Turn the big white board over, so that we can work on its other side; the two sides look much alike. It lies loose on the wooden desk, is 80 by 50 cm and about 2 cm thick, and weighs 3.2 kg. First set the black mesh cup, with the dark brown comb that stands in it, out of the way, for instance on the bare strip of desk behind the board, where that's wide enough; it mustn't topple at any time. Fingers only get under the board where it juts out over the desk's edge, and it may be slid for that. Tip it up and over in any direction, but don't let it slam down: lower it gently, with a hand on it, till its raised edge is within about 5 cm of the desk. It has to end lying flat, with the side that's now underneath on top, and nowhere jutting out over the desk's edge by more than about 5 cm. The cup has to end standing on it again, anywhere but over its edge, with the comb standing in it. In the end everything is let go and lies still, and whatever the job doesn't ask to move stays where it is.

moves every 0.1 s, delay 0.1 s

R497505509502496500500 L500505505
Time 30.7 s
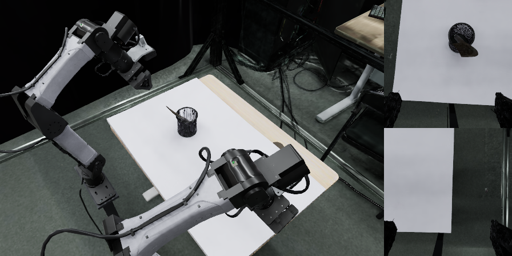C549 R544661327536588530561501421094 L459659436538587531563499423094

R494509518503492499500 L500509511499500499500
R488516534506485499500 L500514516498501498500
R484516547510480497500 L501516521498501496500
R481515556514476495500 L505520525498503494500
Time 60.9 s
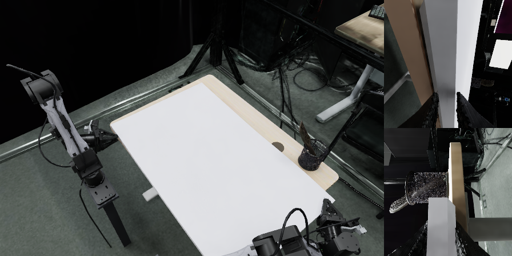C549 R620740368513501599500600499023 L422739440586532539528405515021

R497473469504504494490 L511494508504498499500
R498467463505504493490 L512493510504498499500
R498460460506505491490 L513492511505499499500
R496452458505505490490 L516492512505500498500
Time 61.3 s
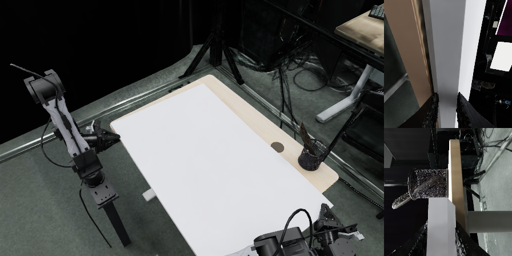C549 R617740362516501599500600500023 L424739440585534540529406518021

R494444457505506489490 L516492512505500497500
R495436461505505488490 L515491512505500497500
R497427466505504486490 L514490512505500497500
R502427479505502486490 L511490509506500497500
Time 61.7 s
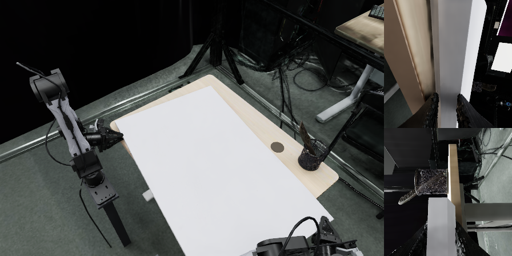C549 R614740351523501597499600500023 L427740443585535540530406518021

R505428488505500486490 L509489507506500497500
R507422493505500485490 L510489508507501497500
R507423494505499485490 L509489507507502497500
R507424495505499485490 L509488506507502498500
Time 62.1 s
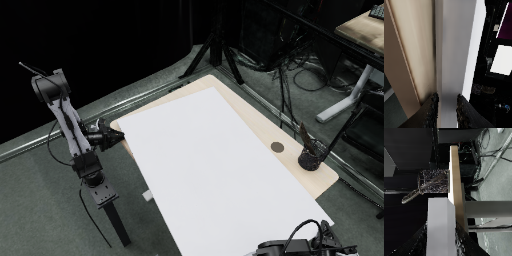C549 R612739347525501597499600499023 L428740444584535541529406520021

R508427496505499485490 L508489504507502498500
R508429496505499485490 L507489504507502498500
R508429496505499485490 L507489504507503498500
R508429496505499485490 L507489504508503498500
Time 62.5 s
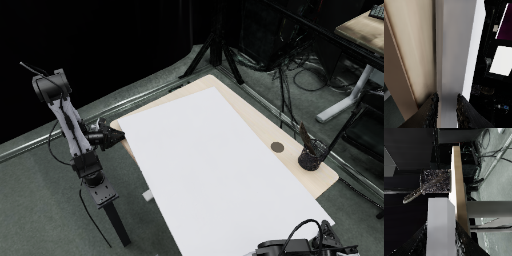C549 R612737347525501597500600499023 L428740444584534541528406520021

R507422494505500484490 L509489505507502498500
R506428495504500485490 L507491504506501498500
R503430493504501486490 L507492506504500497500
R501437491503501487490 L506493508503500497500
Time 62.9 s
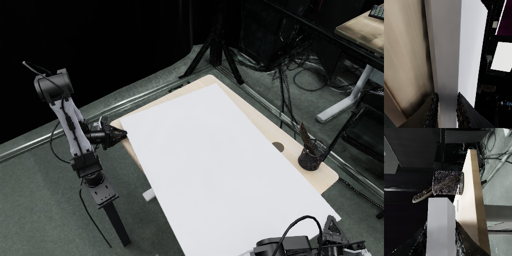C549 R614727347525498597506600500023 L431739445585533540529406516021

R499441490503502488490 L506494510502499498500
R498440490503502488490 L507494511
R496438492503502487490 L506495511
R495437494504501487490 L505496512
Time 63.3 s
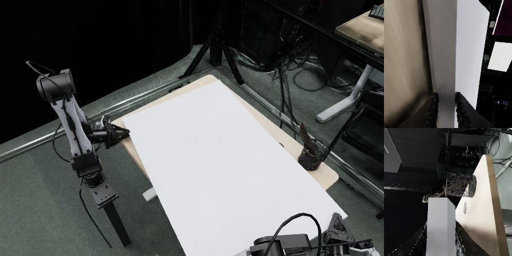C549 R614717344526497596511599501023 L434737446586531540527405516021

R493437496504501487490 L504497511
R492438497503500487490 L502497511503499501500
R490437498503500487490 L499498509503499502500
R490436500503500487490 L498498508503499502500
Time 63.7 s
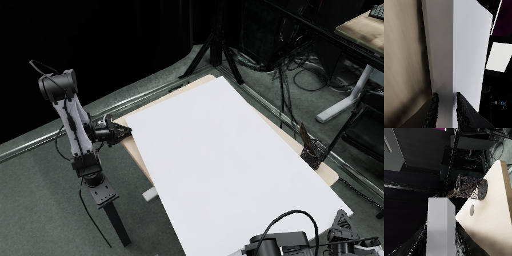C549 R613707343527495596516599501023 L436737447587530540525405517021

R490436503504499486490 L496498506503499502500
R491436505504499486490 L495498505504499502500
R491436507505498486490 L494499504504500503500
R491434507505499485490 L493499504504500503500
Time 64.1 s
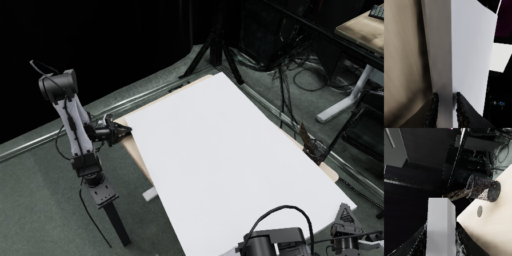C549 R611697343526493596522598501023 L436736448587530540525405517021

R491430507505499485490 L492499503503499503500
R491428509505499485490 L491499503503499502500
R493435508505500486490 L492499503
R494439509506500486490 L492499503
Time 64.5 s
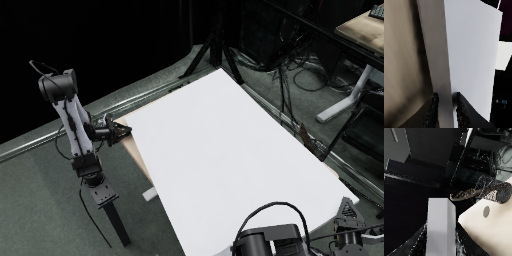C549 R609688343523491597527596502023 L436736448587530540526405514021

R495443509506500487490 L491500503
R496445510506500487490 L491500503
R496443510506500487490 L490500504501498502500
R496442511507500487490 L491500504501498502500
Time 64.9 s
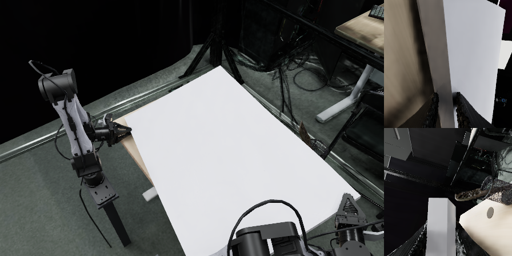C549 R608685344522490597529596503023 L436736447587529539526404514021

R495440511507500486490 L491499505501498502500
R495441510507500486490 L491499504502498502500
R495441510507501487490 L490500504502498502500
R494441510507501487490 L492500503
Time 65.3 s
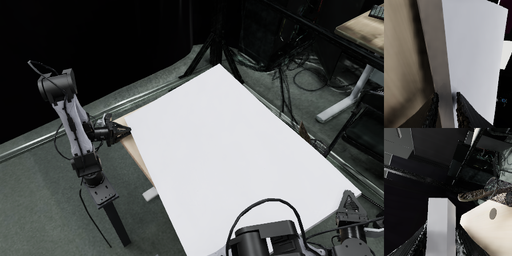C549 R608682345521489597531595504023 L435735447587530540526404514021

R495443509507501487490 L495501501
R496447509506501488490 L497501499
R497451508506501488490 L497501500
R497452508506502489490 L497501500
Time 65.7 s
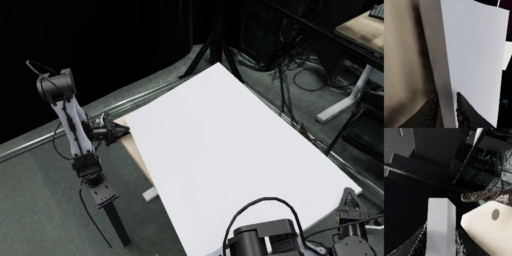C549 R607679345520489597533594504023 L433735448587530540527405513021

R498453508506502489490 L498501501
R498453508506502489490 L498500501
R498456507506502489490
R499465504506502491490
